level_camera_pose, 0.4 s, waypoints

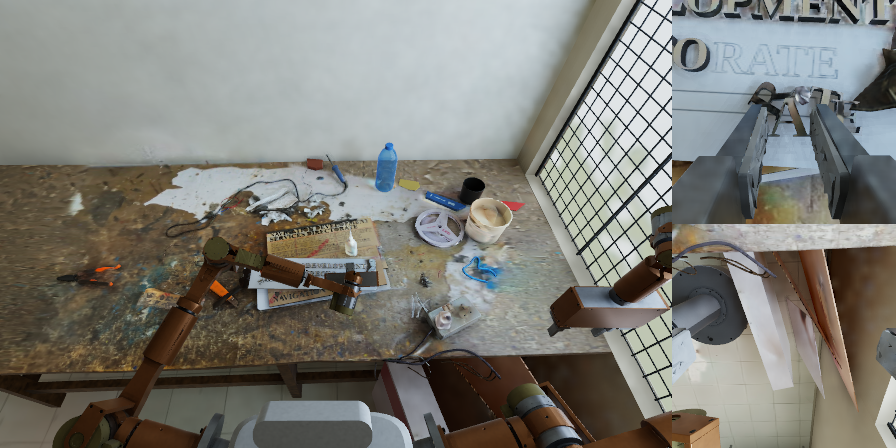R 492 720 281, -2 100 -1, 100 2 -1, 84. L 28 1004 566, -1 88 47, 100 -1 3, 17. Camera 1053, -1 78 63, 100 2 0
R623680320498600499600502499084 L507751391499588547600499503017

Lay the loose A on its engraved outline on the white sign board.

L506750394500588547600499503016
